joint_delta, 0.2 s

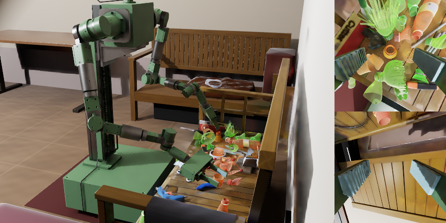R joints 108 -71 -128 -69 -59 40 -77, 658 -396 158, 94 -24 -25, 28 96 10, 72. L joints -77 -93 122 -100 32 75 -64, 491 303 108, 42 19 -89, 50 -87 5, 86. Torso joints 582. Base. Camera 873 -1655 916, -32 89 -34, 94 34 0

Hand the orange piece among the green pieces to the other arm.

R500500500500500500500501 L499499500501500500500499 B500500500
